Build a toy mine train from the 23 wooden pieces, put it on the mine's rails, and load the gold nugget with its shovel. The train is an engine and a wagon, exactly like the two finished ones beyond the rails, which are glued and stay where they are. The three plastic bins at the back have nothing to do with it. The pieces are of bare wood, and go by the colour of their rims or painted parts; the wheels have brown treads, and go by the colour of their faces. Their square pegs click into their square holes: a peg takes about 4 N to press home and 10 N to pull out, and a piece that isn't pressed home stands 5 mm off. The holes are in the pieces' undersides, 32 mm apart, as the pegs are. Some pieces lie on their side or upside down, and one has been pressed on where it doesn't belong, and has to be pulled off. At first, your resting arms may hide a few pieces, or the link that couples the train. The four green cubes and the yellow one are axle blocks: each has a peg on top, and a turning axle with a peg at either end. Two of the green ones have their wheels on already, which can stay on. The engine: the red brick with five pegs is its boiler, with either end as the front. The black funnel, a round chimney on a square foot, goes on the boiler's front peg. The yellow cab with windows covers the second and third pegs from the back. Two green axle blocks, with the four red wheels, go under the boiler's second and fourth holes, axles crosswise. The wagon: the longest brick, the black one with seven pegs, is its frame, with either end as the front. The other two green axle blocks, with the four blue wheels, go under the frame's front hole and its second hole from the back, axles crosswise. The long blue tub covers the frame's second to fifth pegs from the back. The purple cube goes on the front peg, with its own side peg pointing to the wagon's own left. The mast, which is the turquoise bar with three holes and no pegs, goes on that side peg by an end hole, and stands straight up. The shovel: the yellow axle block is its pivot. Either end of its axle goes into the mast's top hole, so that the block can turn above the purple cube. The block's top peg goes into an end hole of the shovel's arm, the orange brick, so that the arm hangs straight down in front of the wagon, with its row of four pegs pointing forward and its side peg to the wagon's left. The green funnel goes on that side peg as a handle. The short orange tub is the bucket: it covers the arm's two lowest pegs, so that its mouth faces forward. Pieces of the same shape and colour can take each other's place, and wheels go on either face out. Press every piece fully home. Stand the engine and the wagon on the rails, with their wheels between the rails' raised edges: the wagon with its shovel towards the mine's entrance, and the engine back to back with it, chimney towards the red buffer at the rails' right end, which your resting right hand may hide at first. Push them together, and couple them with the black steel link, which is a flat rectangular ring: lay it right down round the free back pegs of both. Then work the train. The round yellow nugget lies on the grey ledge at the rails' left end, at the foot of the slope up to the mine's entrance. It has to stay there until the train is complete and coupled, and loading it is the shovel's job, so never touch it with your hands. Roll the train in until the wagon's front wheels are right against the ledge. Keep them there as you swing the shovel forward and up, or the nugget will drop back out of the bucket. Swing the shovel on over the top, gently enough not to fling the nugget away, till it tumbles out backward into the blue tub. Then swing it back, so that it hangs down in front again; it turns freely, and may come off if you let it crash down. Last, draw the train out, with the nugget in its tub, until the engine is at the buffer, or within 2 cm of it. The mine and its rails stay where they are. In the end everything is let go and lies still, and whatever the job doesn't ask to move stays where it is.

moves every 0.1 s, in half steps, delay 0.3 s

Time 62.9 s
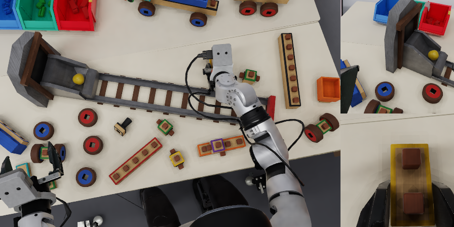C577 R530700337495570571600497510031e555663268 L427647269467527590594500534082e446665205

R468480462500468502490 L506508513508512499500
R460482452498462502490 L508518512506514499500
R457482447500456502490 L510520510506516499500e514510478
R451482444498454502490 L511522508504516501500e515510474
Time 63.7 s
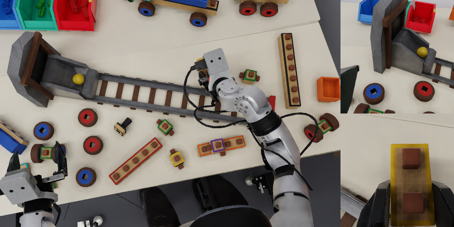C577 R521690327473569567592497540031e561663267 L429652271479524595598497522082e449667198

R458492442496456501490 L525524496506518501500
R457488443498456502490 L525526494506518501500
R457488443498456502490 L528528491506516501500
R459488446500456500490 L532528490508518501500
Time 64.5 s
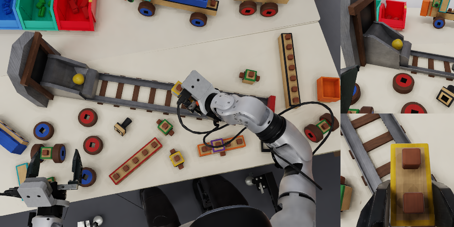C577 R506686308442570542557498582031e565659268 L437662269499517599600494502082e458672191

R462496450498458502490 L540528481506516501500
R462496452498458502490 L538528479506516501500
R462496452500458502490 L539528477506514501500
R462498452500458502490 L539528477504514503500
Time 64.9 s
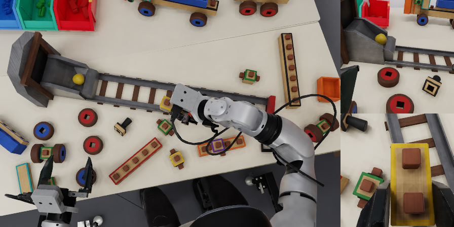C577 R498685298433570524533498595031e564656270 L443667266509513599599494492082e464675187

R462498452500458502490 L539528475504514501500
R462498452500460502490 L541528475504514501500
R462500454500460502490 L539528475504514499500
R462502454498460502490 L539526475504514501500
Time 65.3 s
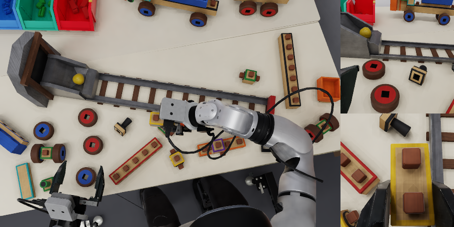C577 R492685289429570505506499600031e562653271 L449672263516510598599495484082e471676184

R461502456498460502490 L540526473504514501500
R461504456498460500490 L542526471504512501500
R461504456500460502490 L542526471504512499500
R463506459500462502490 L540524473504512499500
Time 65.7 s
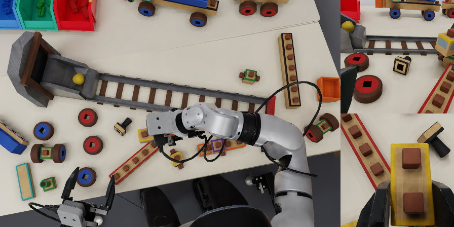C577 R485685279430570486479499598031e556651273 L455676259524508597597495476082e477676182

R476504475500476502490 L528516481502508500500
R479502482500480502490 L523514484502508500500
R480500484498482502490 L523512484502506500500
R479500482497482504490 L523514484500506498500
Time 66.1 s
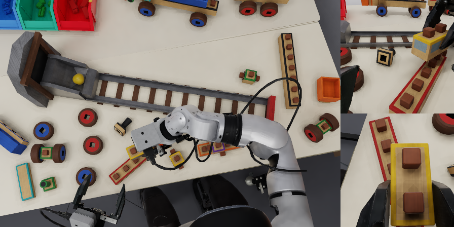C577 R478686270437571469455499589031e549651273 L461681254530505595595495470082e482676181

R482500487497486504490 L521510486
R487498494500490502490 L516506489
R487496494500492502490 L514506490502502498500
R489496494500494502490 L514506490
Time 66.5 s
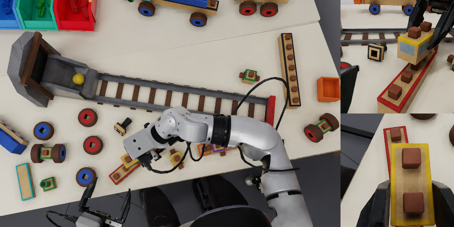C577 R475687266441571460444500583031e544650272 L464683252533505594594496467082e485676180

R487498492497492504490 L514506490502504498500
R485498491497492504490 L514504490
R487498494497492504490 L512506490
R492496499 L510502492
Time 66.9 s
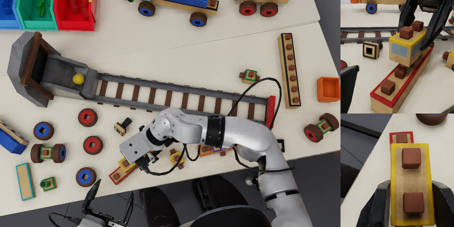C577 R474688264444571457438500579031e541650272 L466684251534504594594496466082e486676180

R495494503 L507502493e500492490
R495494505 L507500495e497492491
R495494505 L507498497
R495494503 L504496499
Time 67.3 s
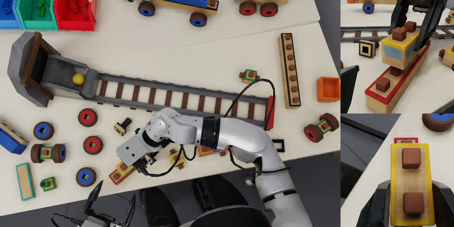C577 R473688262446571454434499575031e539651271 L467685250536504593593496464082e487676180

R496494501 L505496497
R496494501 L504496499
R498496502 L502496498
hold
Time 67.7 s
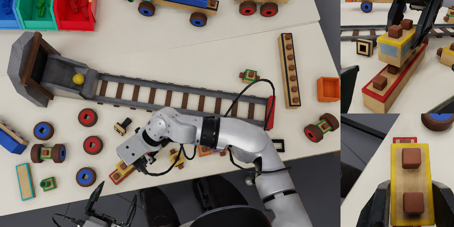C577 R472688263446571454434499575031e539651271 L468685249536504593593496464082e487675179

hold
hold
hold
R501506496
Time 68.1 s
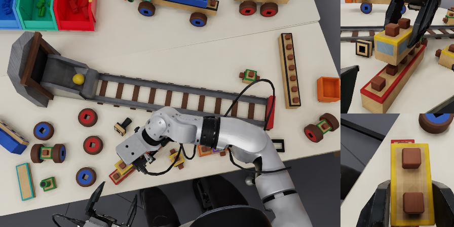C577 R472688263445570454435499576031e539651271 L468685249536503593593496464082e487675179

R501510492502500498490
R501514494
R503516494
R504516499
R502514498
R502510500
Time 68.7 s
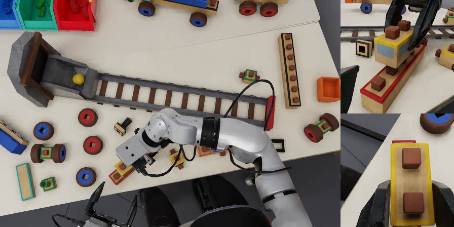C577 R472688262445570454435499576031e539651271 L468685249536504593593496464082e487675179

R502512500
R502508500
R502508498
R502504498
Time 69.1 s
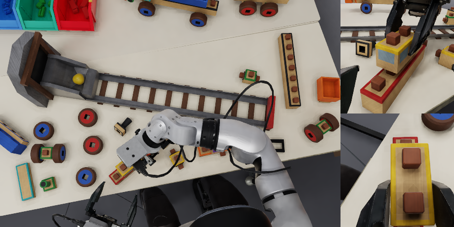C577 R472690262445570454435499576031e539652271 L468685249536504593593496464082e487675179

R502504498
R502504498
R502504498
R500504498
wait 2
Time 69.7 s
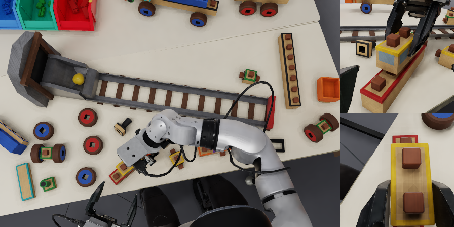C577 R472691262445570454435499576031e539652271 L468685249536504593593496464082e487675179

hold
hold
hold
R502508500
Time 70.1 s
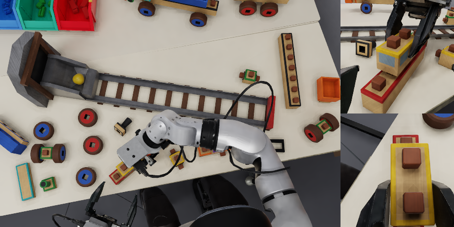C577 R472691262446571455435499576031e539652271 L468685249536503593593496464082e487675179

R506514501498502498490
R508520503499502496490
R509524504501504492490
R511530504500504490490
R515536505500506488490
R513532504500504490490
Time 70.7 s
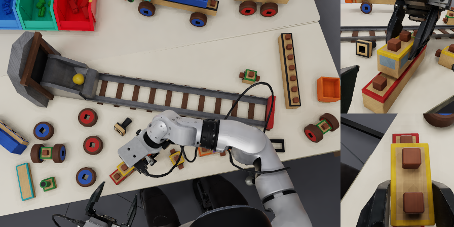C577 R472692262445570454435499576031e539653270 L468685249536503593593496464082e487675179

R512524502499504492490
R511524504499504492490
R512524502499504492490
R512524502499504492490
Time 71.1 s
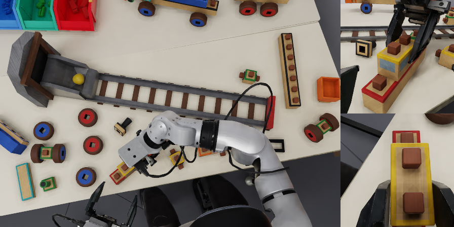C577 R472693262446571454435499576031e539653270 L468685249536503593593496464082e487675179

R504510499500500498490
R496496497502498502490
R498496498
hold
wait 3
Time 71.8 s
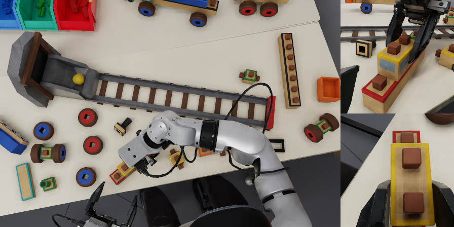C577 R472693262446571454435499576031e539653270 L468685249536503593593496464082e487675179

R500502500500500500514 L500500500500502500486
R500502500500500500513 L500500500500502500486
R500500500500500500511 L500500502500500500492
hold
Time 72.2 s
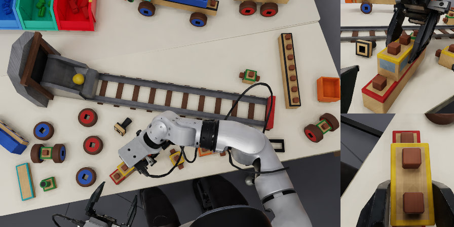C577 R472693262446571455435499576032e539653270 L468685249536503593593496464079e487675179

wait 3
R507488507
R516476515
R530456524
R537442529
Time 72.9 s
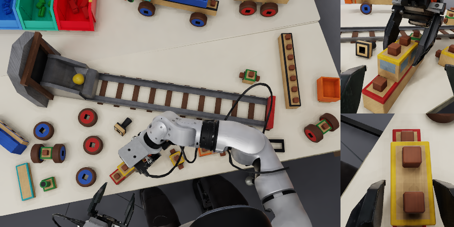C577 R473694262446571455435499576043e540653270 L468685249537503593593496464069e487675179

R539452533498510502500 L482498509496494497500
R534468535497520504500 L462496520495486493500
R539480542497530504500 L440492530494478491500
R544482551498538502500 L426490535492472488500
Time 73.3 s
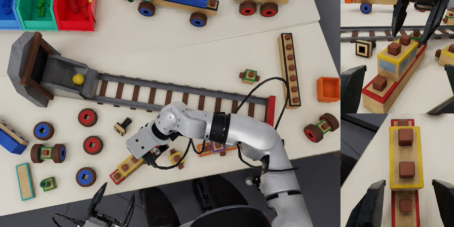C577 R478688268446572457436498577043e545650272 L468685249536504593593495464069e486675179

R530486534498528502500 L447492525494480491500
R530486534498530502500 L449492523494478491500
R536486539497534504500 L442492526494476489500
R549484554498544502500 L431488534492470488500
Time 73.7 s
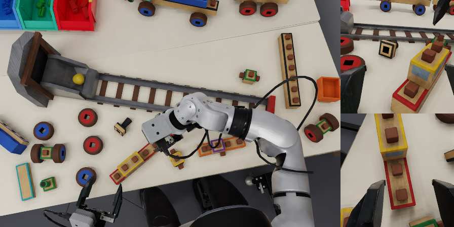C577 R486684276439572467451498587043e554648273 L458684255525506597596489476069e482676181

R546484549498544502500 L429490532490470486500
R544484547500544502500 L434492529490468486500
R546486547500544502500 L436490527490468488500
R547488545499544504500 L440492526490468488500
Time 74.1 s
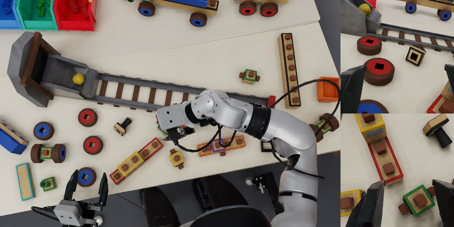C577 R493683284433572480471499596043e562647273 L448684260510510599598482491069e477678184

R545488545499544504500 L443492524490470488500
R543490540500546502500 L447492523492470486500
R543490540500546502500 L449492521490470486500
R546492537500546502500e523518484 L452492518490468488500
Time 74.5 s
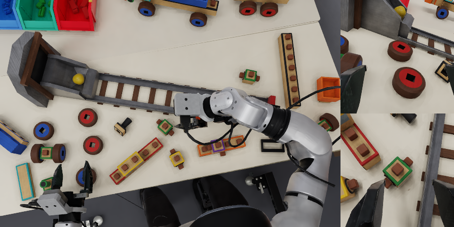C577 R502682292430571499497499600043e569647270 L437683265493516598596475511069e472679188

R546492537500546502500e521522486 L454492516490470488500
R546492537502546502500 L459494515490470488500
R544492536502544502500 L463494514490470488500
R547496533502546502500 L465498512490468488500
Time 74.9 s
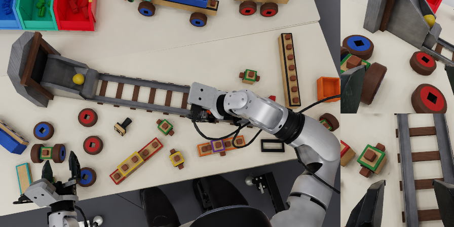C577 R509682299432571518524499597043e574649268 L429683269476524594590468530069e468681194

R547496531500546502500 L470496511492470488500
R546498529500546502500 L472498509492470488500
R544500526500544502500 L474500508490470488500
R544504524500544502500 L479502506490470488500
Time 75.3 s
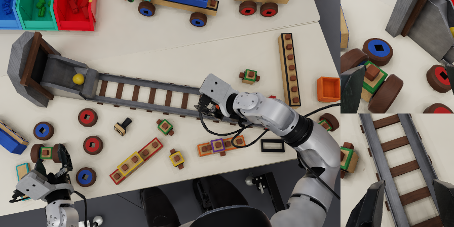C577 R517682305440571536550498587043e577653265 L422682271461532587580465549069e466683202

R548504525500546500500 L481502505490470486500
R547506523500546500500 L483506503490470486500
R547508521500546502500 L485506503490472486500e500498545
R545510518500546502500 L489508502490472488500e505498541
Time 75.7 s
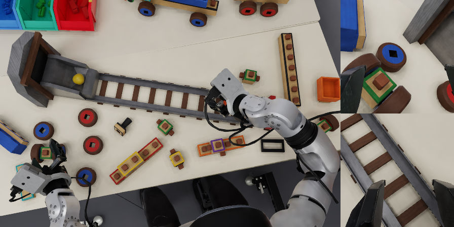C577 R525683309451571551571498571043e578657263 L418683273448539576567463564069e466684211

R545508518500546502500 L493504503490472488500
R545510518500546502500 L497504506492472488500
R548514517500546502500 L499506504492474488500
R546516514500546502500 L500510500490472488500
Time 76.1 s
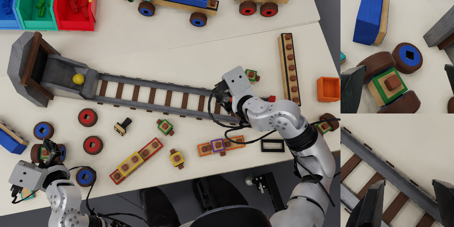C577 R532685313467571562587497549043e578661261 L415685272438549562550463578069e467684219

R546516514500546502500e486532487 L500508500490472488500
R546518514500546502500e482534487 L502510498492470488500
R548518515502546500500 L505508497492472490500
R543510512503534496500 L504502501495482495500
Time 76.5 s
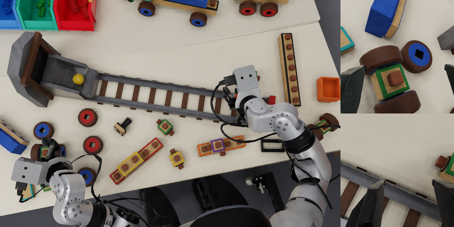C577 R540687316485571569597498524043e577665259 L415687271433557548532465588069e470684227

R533510508502526498500 L505498505496486497500
R530512505500524498500 L507500507496488497500
R530514505500524498500 L509500508497488495500
R526512505500520498500 L506496509498492498500
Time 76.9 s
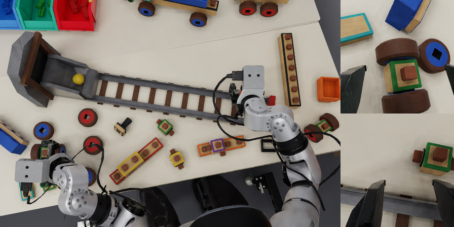C577 R546690318500571571600499501043e574669257 L415690268431564533515468594069e473684232

R520508504500514498500 L506494511500496500500
R516508501500512500500 L506494511500496500500
R516508501500514500500 L508494514500496498500
R518510501500516498500e489512496 L508494514500494498500
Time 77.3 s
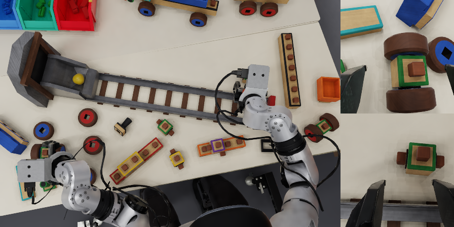C577 R550692319509571570599499489043e573671257 L416691267430567525506471595069e474683233

R518508503500514498500 L508494514500494500500e516492525
R514506501500508498500 L506492513e513492521
R512504500 L504490513
R504502499 L498484510503504505500
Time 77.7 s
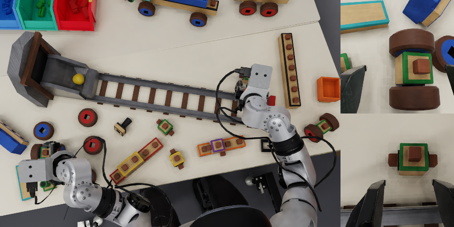C577 R552693319514571569598500481043e572672256 L417693267431569521501472596069e476683234

R504502499 L501484514504504503500
L501484516504504503500
L501488514
L503494509
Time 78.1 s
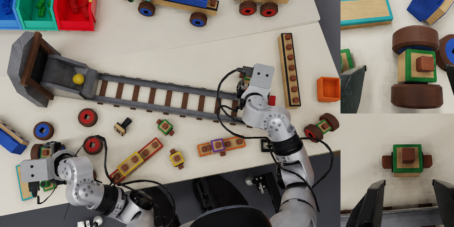C577 R554693320516571569598499478043e572672256 L417693266431570518499473596069e477683236

L501496506
L501498504
hold
hold
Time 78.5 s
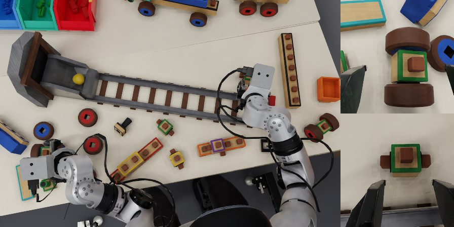C577 R554694319516571569598499478043e572672256 L417692268430569520500472596069e477682237

hold
hold
R498500500498500498531 L496504501
R498500500500500500531 L491508503
R500500500500500500520 L487510506
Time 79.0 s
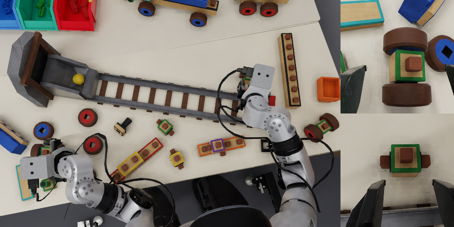C577 R554694319516571569598499478043e572672256 L417691268430569521501472596069e477682237

L487510504500500502500
L486512501
L487512502
R501504504 L486512501
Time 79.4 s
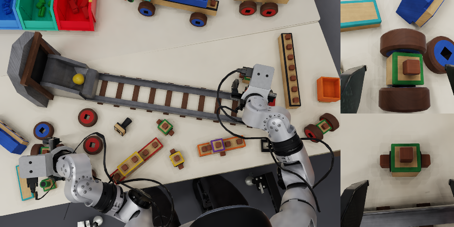C577 R554694319517571569598498479073e572672256 L416692269431569521501471596069e476682237

R501508508498500500500 L487512502
R502512513 L486512499
R502512513496500499500 L486512499
R502512513 L486514499
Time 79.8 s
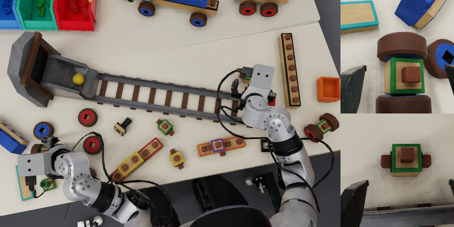C577 R554694320516571569598498479074e572672256 L414694270430568521501471596069e475682236

R502510513 L486512499
R502512513 L486512499
R502512513500500502500 L486512499
R504512513 L486512499
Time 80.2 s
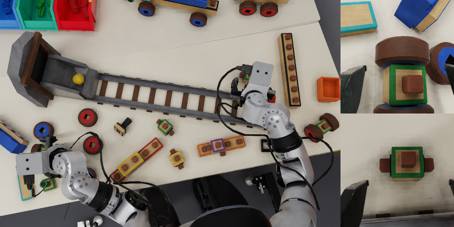C577 R554696322516572567598498479074e571672257 L412696271430569522501471596069e474682236

R502510513 L484512499
R503510515 L484512497
R504508513498502498500 L484512497
R504510513 L491508496
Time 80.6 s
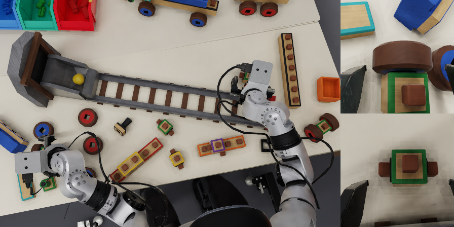C577 R555698323515573567598499479074e571671258 L410698272431569522501471596069e473682235

R502510513 L492502497
R502512513 L497500495
R500512512 L497500495
R502512513 L497498495
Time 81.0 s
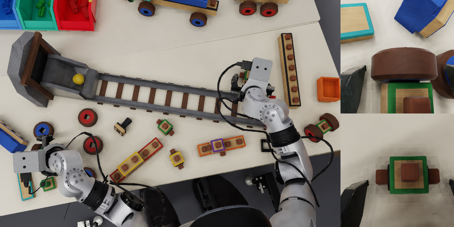C577 R555700325517573566598498478074e570670259 L409700272431569521501471596069e471682235

R500510512 L497498495
R498506510 L497498495
R499502506 L497498495
hold
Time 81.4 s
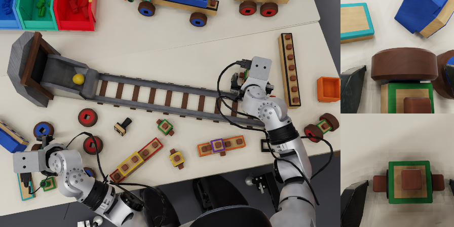C577 R556702327517573566597498478074e570670260 L409700272431569521501472596069e471682235

R498496502
R498496502
R498496502
R498496502
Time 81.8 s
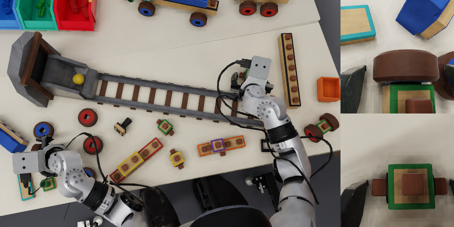C577 R556703328517573566598498478074e569670260 L408700272430568521501472596069e471682235

R498498502
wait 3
R500498500502500500460 L500500500500500502460
R500498500502498500460 L500500500500500502460
R500500500500500500460 L500500502502500502460
R502504498498500500460 L502500502500500500460
R504504499498500500460 L502500502500500500460
R502502500500500500460 L502502502500500500460
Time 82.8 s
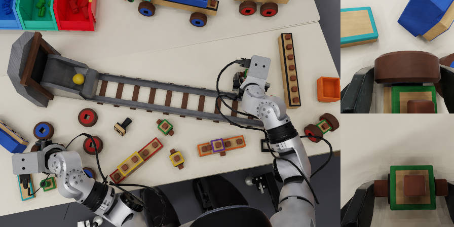C577 R555702328516572567598498479058e569669260 L408700271430568521501472596052e471682235

R502492500 L502492502
R502484498 L502484502
R500470500 L502470502
R498456502 L500458502
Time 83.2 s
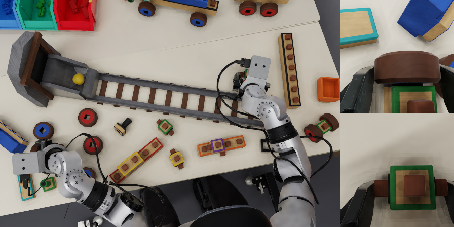C577 R555703328516573567598498479058e569669260 L408700271429568520501472596052e471682235

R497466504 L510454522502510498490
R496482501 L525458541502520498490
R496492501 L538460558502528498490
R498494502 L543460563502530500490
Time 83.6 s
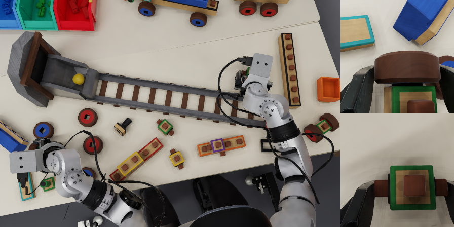C577 R556699328517573567598497478058e570668261 L408695272429568520501472596052e471680237

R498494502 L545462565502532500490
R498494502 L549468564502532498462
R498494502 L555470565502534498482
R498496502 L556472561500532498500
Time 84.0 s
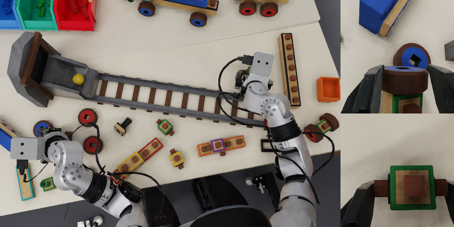C577 R556698328517573566598497478058e570668261 L414688281433568531515471595029e471677242

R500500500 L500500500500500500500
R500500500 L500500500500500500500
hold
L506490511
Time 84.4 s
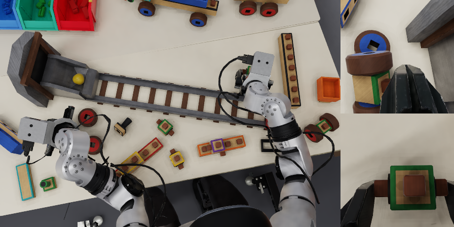C577 R556697328516573567598498478058e570668261 L421683290439567542529470591000e472674246

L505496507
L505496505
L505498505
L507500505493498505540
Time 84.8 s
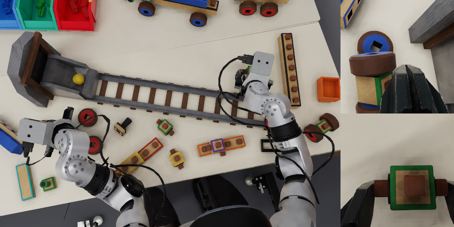C577 R556697328516573567598498479058e570668261 L420683289438567541528470591000e472675245

L509502504486494510540
L512506500475488516540
L514508499468484519538
L518506499466484520525
L521504498465482522512
